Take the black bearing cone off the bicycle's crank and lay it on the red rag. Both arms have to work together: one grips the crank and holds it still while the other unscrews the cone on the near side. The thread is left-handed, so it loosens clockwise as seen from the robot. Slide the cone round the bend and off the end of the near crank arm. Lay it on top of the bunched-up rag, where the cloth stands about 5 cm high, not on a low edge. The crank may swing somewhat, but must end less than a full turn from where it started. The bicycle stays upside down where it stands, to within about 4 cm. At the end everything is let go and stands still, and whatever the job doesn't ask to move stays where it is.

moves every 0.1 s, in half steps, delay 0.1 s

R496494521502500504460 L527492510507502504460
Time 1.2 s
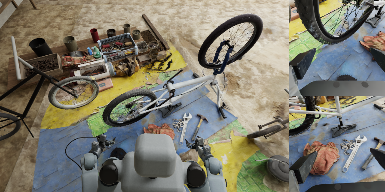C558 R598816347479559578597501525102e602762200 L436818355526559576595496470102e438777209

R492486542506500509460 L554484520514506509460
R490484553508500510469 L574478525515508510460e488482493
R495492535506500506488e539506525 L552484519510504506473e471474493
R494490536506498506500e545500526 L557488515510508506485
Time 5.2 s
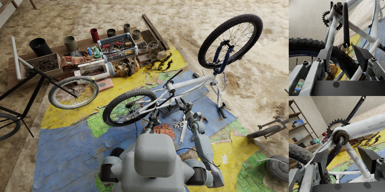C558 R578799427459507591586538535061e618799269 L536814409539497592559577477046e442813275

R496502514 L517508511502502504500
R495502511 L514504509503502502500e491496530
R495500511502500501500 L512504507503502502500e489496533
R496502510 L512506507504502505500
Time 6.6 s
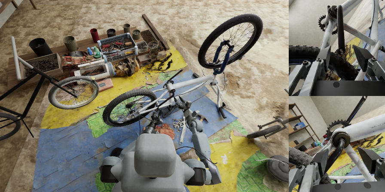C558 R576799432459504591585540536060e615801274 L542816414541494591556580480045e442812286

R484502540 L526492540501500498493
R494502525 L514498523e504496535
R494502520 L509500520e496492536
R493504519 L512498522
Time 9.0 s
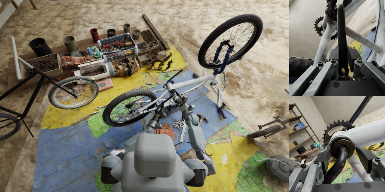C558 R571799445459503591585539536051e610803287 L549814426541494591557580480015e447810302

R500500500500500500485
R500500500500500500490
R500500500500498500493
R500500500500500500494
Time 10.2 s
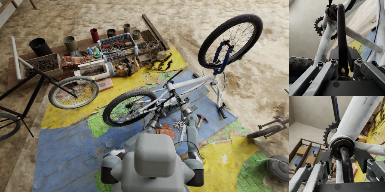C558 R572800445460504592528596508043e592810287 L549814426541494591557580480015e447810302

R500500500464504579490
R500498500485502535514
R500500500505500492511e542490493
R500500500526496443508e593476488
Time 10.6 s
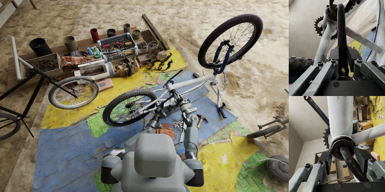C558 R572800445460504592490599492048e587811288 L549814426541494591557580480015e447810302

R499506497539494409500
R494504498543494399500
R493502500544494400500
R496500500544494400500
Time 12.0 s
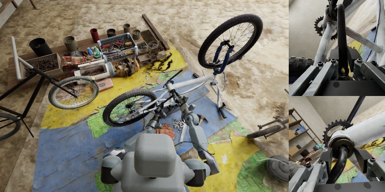C558 R571800445459504591576556532043e613801287 L549814426541494591557580480015e447810302

R503498499465506582490e428538494
R503498499464506579490e428534497
R503498499463504581490
R503498499465504582490
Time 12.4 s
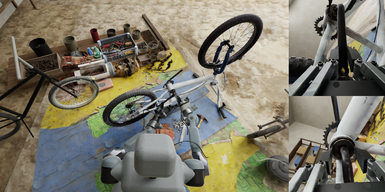C558 R572800445460504591528596508043e600807287 L549814426541494591557580480015e447810302

R503498499466506580490e462512500
R503500499485504535514e515496495
R500502500505500489511
R498500499525496442508
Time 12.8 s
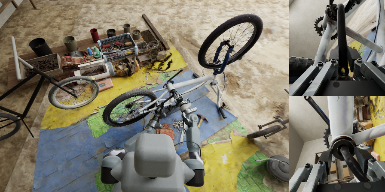C558 R572800445460504592490599492048e596809287 L549814426541494591557580480015e447810302

R498502499540494411500e578468497
R498500499544494400500e583462500
R496504500543494399500
R493502500544494400500
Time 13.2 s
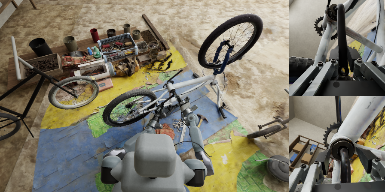C558 R572800445460504592552583519053e609803286 L549814426541494591557580480015e447810302

R497500501544494400500
R496504500524496444483
R496502500506498487483
R498500499500500500488
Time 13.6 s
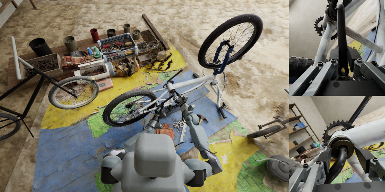C558 R571799445459504591585539536048e619797288 L549814426541494591557580480015e447810302

R500500500500500500493
R500500500500500500493
R500500500500500500493
R500500500485502535490
R500500500468504570490
R501498498463504581504
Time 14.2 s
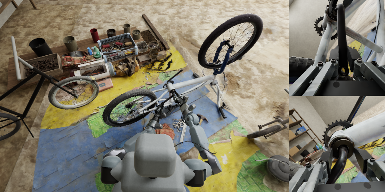C558 R571800445459504591576557532043e616799288 L549814426541494591557580480015e447810302

R501498498465504582500e424544492
R503498499466504580490e422542496
R503498499465506582490
R503500499463506581504
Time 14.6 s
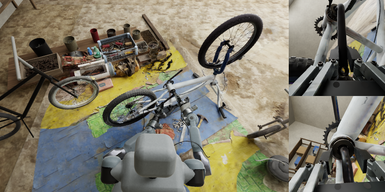C558 R572800445460504591529595508043e603806286 L549814426541494591557580480015e447810302

R501500498465504582500e461514501
R500498500486502536514e508498498
R500500500505500489511
R500500500525496442508
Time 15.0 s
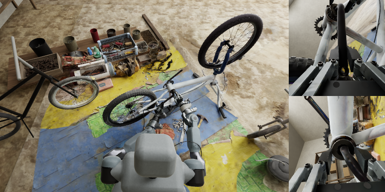C558 R572800445460504592488599491045e596809286 L549814426541494591557580480015e447810302

R500498500541496410500
R497500501544494400500
R493504500542494401500e571460507
R497502501544494400500
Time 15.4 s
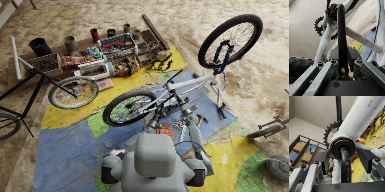C558 R572800445460504592552583519053e609803286 L549814426541494591557580480015e447810302

R496500500544492400500
R496504500524496444500
R497502501506498487500
hold
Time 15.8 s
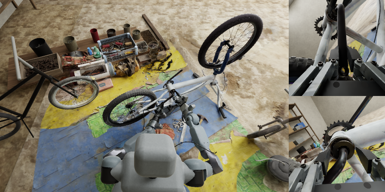C558 R571799445459503591584539537053e619796288 L549814426541494591557580480015e447810302

hold
hold
hold
R502500501500500500482
R500500500500500500482
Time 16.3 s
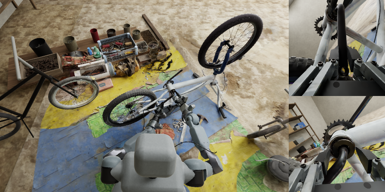C558 R570800445459503591584539537050e619796288 L549814426541494591557580480015e447810302

R500500500500500500488
R500500500500500500494
R500500500500500500494
R500500500500500500494
R501500498483502534490
R501500498468504570490
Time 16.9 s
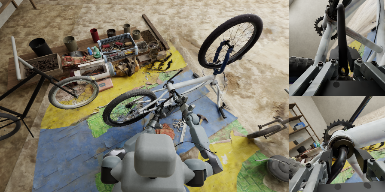C558 R571800445459504591582544536042e618797288 L549814426541494591557580480015e447810302

R501498498465506582504
R501498498465506582500
R501498498463504581500
R501498498463504581500
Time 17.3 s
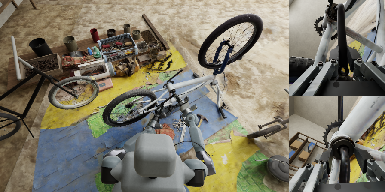C558 R571800445460504591543589515042e608804287 L549814426541494591557580480015e447810302

R501498498465504582490
R503500499466504580490
R503500499485502535514
R503500499505500492511e527490495
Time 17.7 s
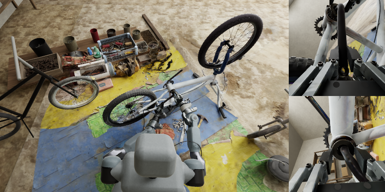C558 R572800445460504591490599491043e597809287 L549814426541494591557580480015e447810302

R498500499525498445508e565476494
R498506499539496409500
R492504497543492399500
R494502498543494399500
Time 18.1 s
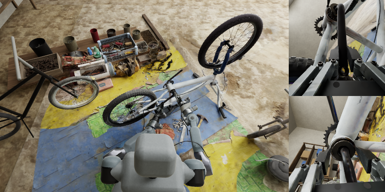C558 R572800445460503592535593512052e607804286 L549814426541494591557580480015e447810302

R494502498544494400500
R492502497543492402500
R496504500524496444483e523482505
R496504500503498488483e498502499
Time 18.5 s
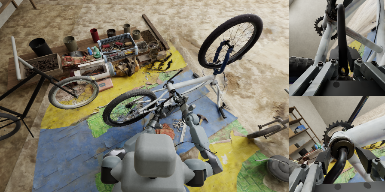C558 R571799445459503591584541536050e619797288 L549814426541494591557580480015e447810302

R497502498499500502488
R498502499500500500493
R498502499500500500493
R498502499500500500493
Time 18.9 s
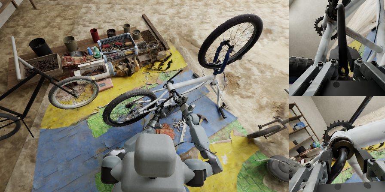C558 R571799445459504591585539536043e619797288 L549814426541494591557580480015e447810302

R498502499485502535490
R499502497468504570490
R501500498463504581490
R499500497465504582490
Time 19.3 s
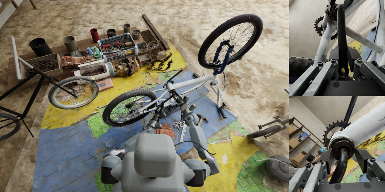C558 R571799445460504591567569527043e613801287 L549814426541494591557580480015e447810302

R499500497465504582490
R499500497463504581490
R498500499464504579490
R498500499466504580490
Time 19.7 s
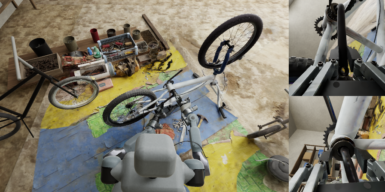C558 R572800445460504592513599501043e602807286 L549814426541494591557580480015e447810302

R499500497485502535514e496502500
R498500499505498492511e535488496
R498500499525496442508
R500502500539496409500
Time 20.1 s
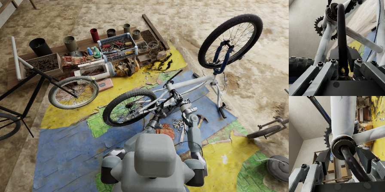C558 R572800445460503592492599493052e599808286 L549814426541494591557580480015e447810302

R497500501544494400500
R494500498544492400500
R496502500543494399500
R497502501544494400500
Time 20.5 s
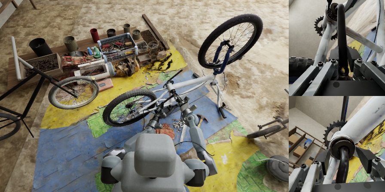C558 R572800445460504592566570526053e613801287 L549814426541494591557580480015e447810302

R494498498526494443483
R498502499504498486483
R500502500498500499488e494506498
R500500500500500500494e491506499
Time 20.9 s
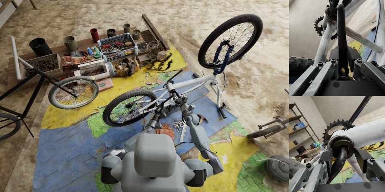C558 R571800444459504591585539536042e620796288 L549814426541494591557580480015e447810302

R500500500502500501494
R500498500500500500494
R500500500485502535504
R500500500469504571500
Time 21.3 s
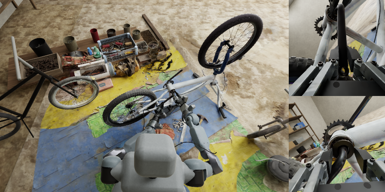C558 R571800444459504591582544535042e618798287 L549814426541494591557580480015e447810302

R500500500465504582500
R500500500463504581500
R501500498464504579500
R501500498466504580500
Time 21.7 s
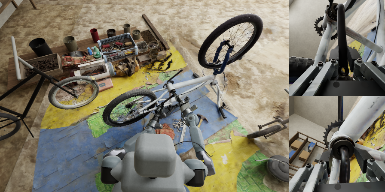C558 R572800445459504591549585518042e609803286 L549814426541494591557580480015e447810302

R501500498465506582500
R501500498463506581500
R501500498480498542522e495502504
R501500498498492503522e540484504
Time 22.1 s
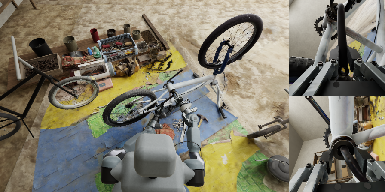C558 R572800445459504591488599490044e597809287 L549814426541494591557580480015e447810302

R503504499503482483516
R500502500506474475505
R507502504507474474500
R507504504507474474500e584440539
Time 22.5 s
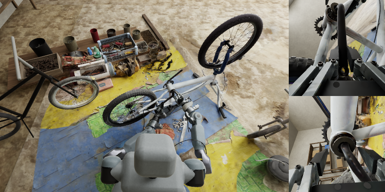C558 R571800444449506586498600491063e605805290 L549814426541494591557580480015e447810302

R505506503507472474500e588432541
R504510500505472473500
R503510502504472474500
R504510500505472473500e599362560
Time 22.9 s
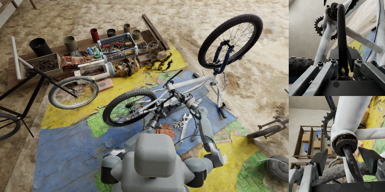C558 R570799444432513572519598500063e623789300 L549814426541494591557580480015e447810302

R507512500505472470500
R506512502505472470500
R505510503507472471492
R510510504507472471492
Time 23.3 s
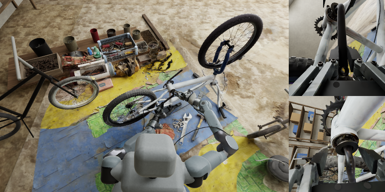C558 R569799444421523557536593511062e637763312 L549814426541494591557580480015e447810302

R510508504503484481474
R511506505501496491478
R500504500498500499486
R497500501500500500493
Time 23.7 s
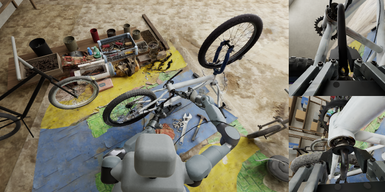C558 R571800444419531550544588517043e637749321 L549814426541494591557580480015e447810302

R497500501500500500493
R496500500500500500493
R499498494506508502490
R502500489510518504490
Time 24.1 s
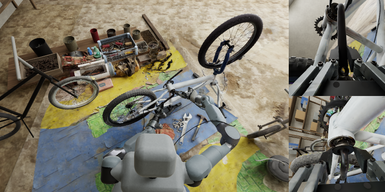C558 R571800444420530552544588517043e638749320 L549814426541494591557580480015e447810302

R500500486510518504504
R499500487503508502500e515490481
R499500490499500502490e506488494
hold
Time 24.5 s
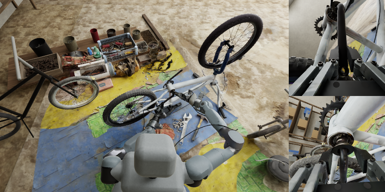C558 R572801443425526560544588517043e642749314 L549814426541494591557580480015e447810302

R498498499500500500504
R498498499
R497496501500500500490
hold
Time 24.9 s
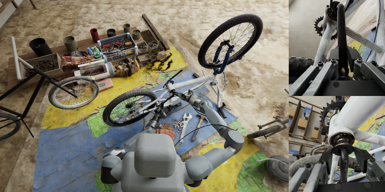C558 R571800443425527560545588517043e642749314 L549814426541494591557580480015e447810302

R500498500500500500504
hold
R500500500500500500490
R502500497508514503490 L499500502500500500531
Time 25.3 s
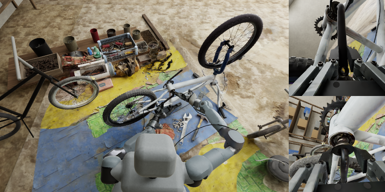C558 R571800443425527560545588517043e642749313 L549814426541494591557580480015e446810302

R504500493513526506504 L499500502500500500531
R495502485513524506500 L484498476500500500525
R493500489511520505490 L470494450500500500508
R493498489508520505490 L465494435e445496463
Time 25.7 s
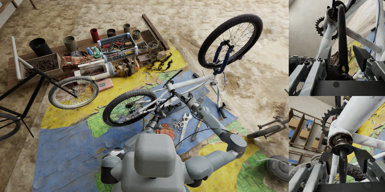C558 R572800442435519574545588517043e644750308 L547814423541494591557579479044e444810300

R496500491505514503504 L477492454e461494480
R494500491508512503500 L477482457
R497500493510518504490 L466474453
R495504490510520504490 L462470445
